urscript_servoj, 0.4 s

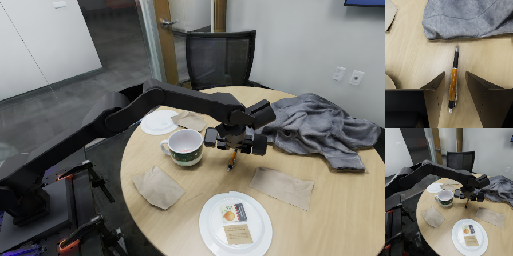R joints -14 157 130 -47 -23 -53, 570 -72 48, 34 32 -88, 67 -74 -1, 31. Camera 239 -421 531, 35 69 -63, 86 -51 -8
servoj([-0.2433, 2.7444, 2.2700, -0.8181, -0.4069, -0.9240])
rq_move(162)

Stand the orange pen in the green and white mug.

servoj([-0.2455, 2.7681, 2.2270, -0.7540, -0.4083, -0.9356])
rq_move(160)
